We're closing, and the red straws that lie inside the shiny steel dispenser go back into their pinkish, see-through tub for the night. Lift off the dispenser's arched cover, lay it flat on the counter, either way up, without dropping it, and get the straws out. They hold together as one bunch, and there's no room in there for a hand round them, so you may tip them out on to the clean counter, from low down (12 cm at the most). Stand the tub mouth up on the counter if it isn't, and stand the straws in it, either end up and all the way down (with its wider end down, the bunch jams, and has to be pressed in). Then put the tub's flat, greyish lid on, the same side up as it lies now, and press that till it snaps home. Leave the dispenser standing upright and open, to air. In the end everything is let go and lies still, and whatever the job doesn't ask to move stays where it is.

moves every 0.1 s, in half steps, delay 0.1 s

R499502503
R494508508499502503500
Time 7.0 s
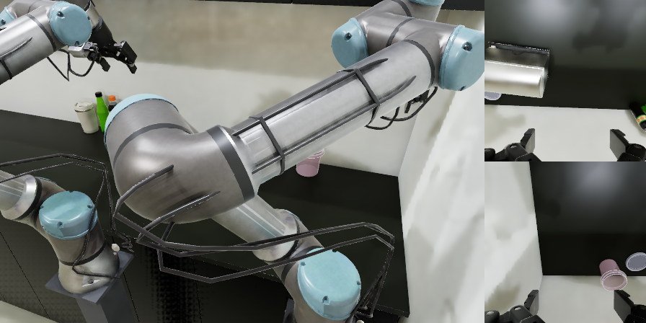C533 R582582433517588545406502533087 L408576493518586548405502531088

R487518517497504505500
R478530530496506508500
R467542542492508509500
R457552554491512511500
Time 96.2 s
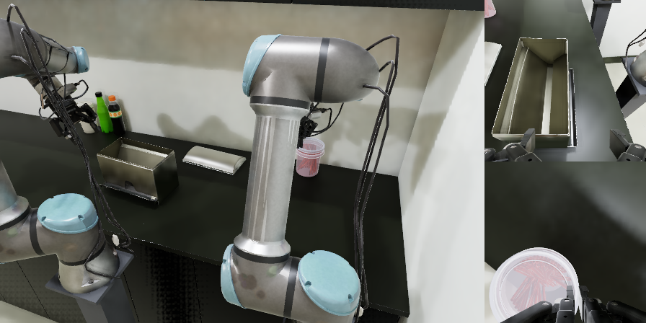C533 R548655515500600500407500464011 L368634493552582475458500409088

R500498500500500500514
hold
hold
hold
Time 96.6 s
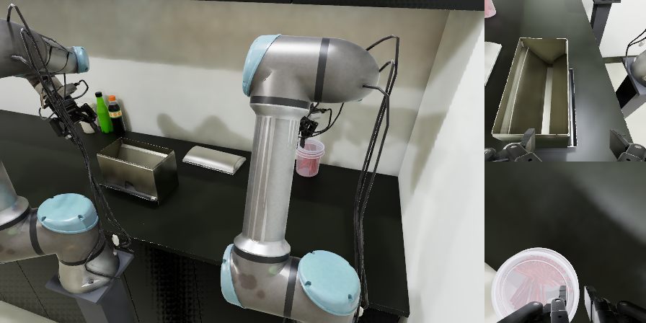C533 R548655515500600500407500464025 L368634493552582475458500409088

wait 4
R503492501
R507482502
R507484502
R505486503
R504492501
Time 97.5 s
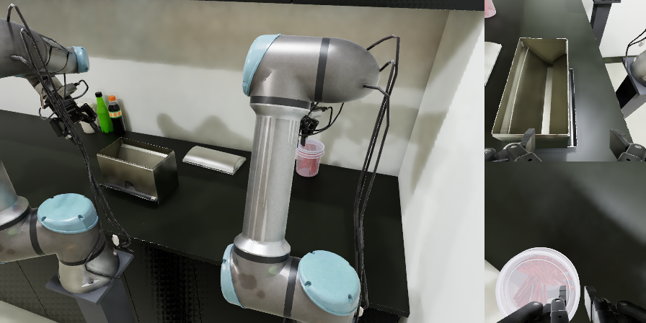C533 R549653515500600500407500464025 L368634493552582475458500409088

R503496501
hold
hold
hold
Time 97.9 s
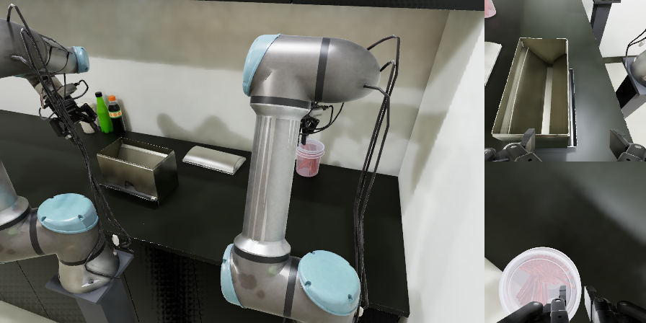C533 R550652516500600500407500464025 L368634493552582475458500409088

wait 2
R509504503
R521504508
R529506512
R533508512
R533508512
R533508512
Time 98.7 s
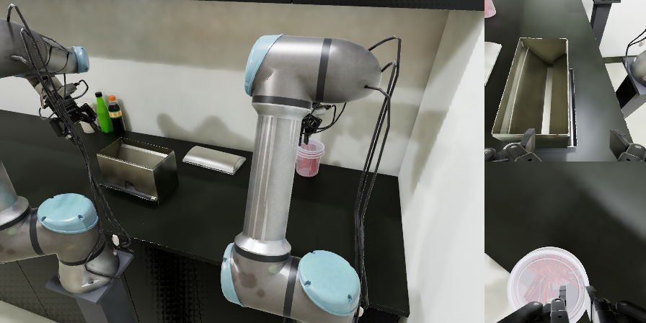C533 R553653517500600500407500464025 L368634493552582475458500409088

R531506511
R526506510
R524506509
R521506508
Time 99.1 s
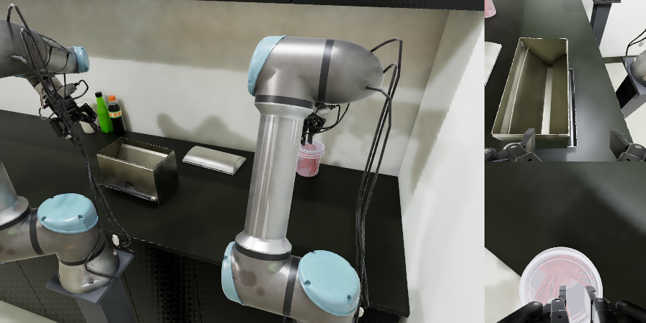C533 R557653518500600500407500464025 L368634493552582475458500409088

R520506508
R519506506
R516506505
R512504505
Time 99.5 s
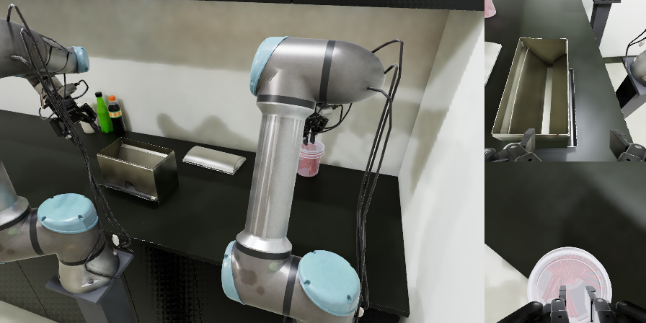C533 R559653519500600500407500464025 L368634493552582475458500409088

R508506504
R504510501
R503512501
R502512499
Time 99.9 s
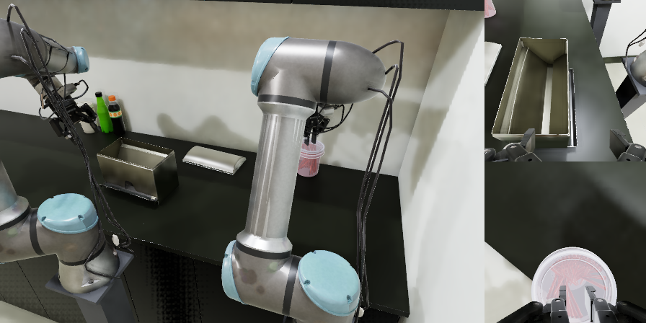C533 R560654520500600500407500464025 L368634493552582475458500409088

R500514500
R500514500
R500514500
R500512500
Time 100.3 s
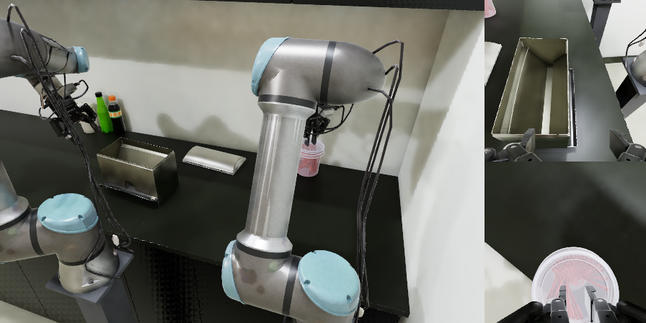C533 R560655520500600500407500464025 L368634493552582475458500409088

R499512498
R499510498
R499512498
R499512498
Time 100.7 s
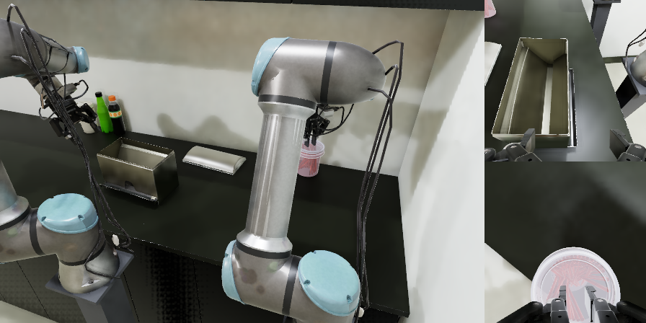C533 R560656520500600500407500464025 L368634493552582475458500409088

R499512498
R500512500
R500512500
R500512500
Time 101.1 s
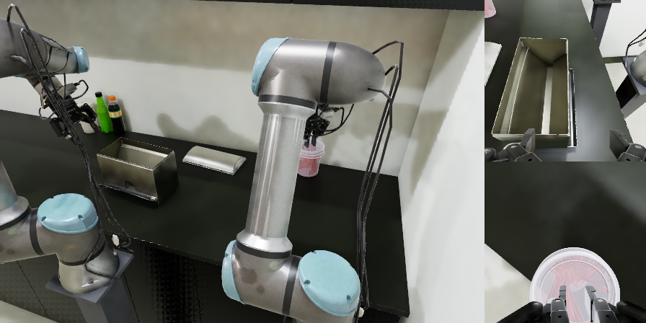C533 R560656520500600500407500464025 L368634493552582475458500409088

R499512498
R499510498
R499508498
R499506498
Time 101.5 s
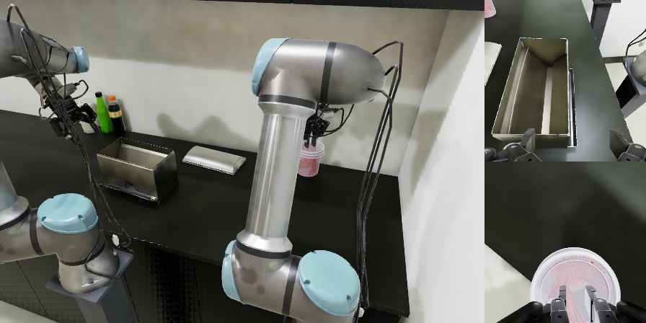C533 R560657520500600500407500464025 L368634493552582475458500409088

R499506498
R499506498
R499506498
R499506498
R499508498
R499508498
R499508498
R499508498
R499508498
R499508498
R499508498
R499508498
R499508498
R499508498
R499470498
R499434498
R492394482498500501540
R487360466500500500540
R482346451500500500540
R478338440500500500540
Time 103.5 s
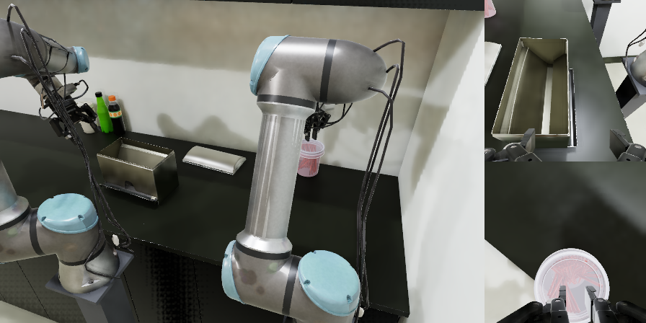C533 R559644517500600499407500464034 L368634493552582475458500409088

R482376451500500500540
R487414466500500500538
R491450480500500500523
R495476491500500500522
